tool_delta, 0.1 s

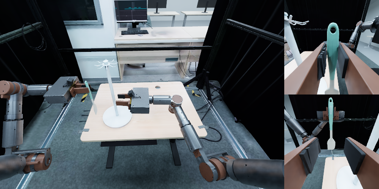R -113 414 444, -100 -1 0, 0 0 100, 41. L -253 340 442, 100 -2 2, 2 0 -100, 18. Base. Camera 696, 0 65 76, 100 1 0

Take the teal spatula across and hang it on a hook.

R500500500500500500499 L501484502504491499482 B500500500
